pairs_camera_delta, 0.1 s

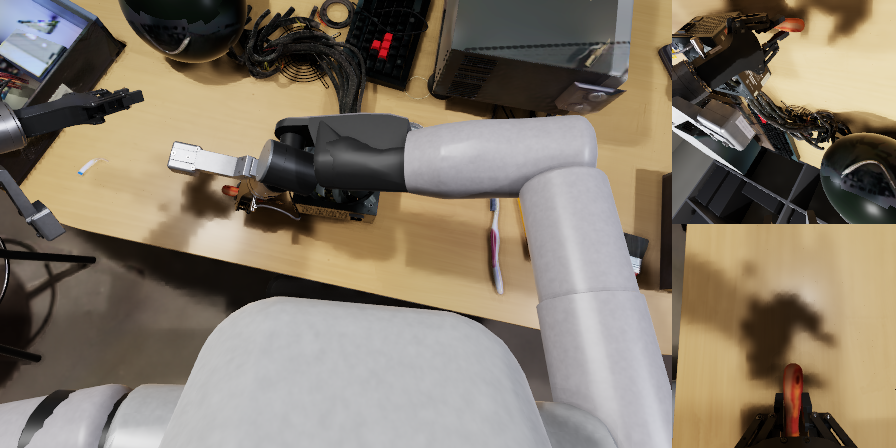R -179 -59 820, -43 7 90, 22 -96 18, 16. L -295 -178 613, 67 -42 61, -74 -33 59, 33. Camera 834, 0 -19 -98

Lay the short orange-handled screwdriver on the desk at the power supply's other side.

R: position x=+0 y=+3 z=+12 rotation rx=-0.3 ry=-0.1 rz=+0.1 grip=-16 | L: position x=+0 y=+0 z=+0 grip=+1
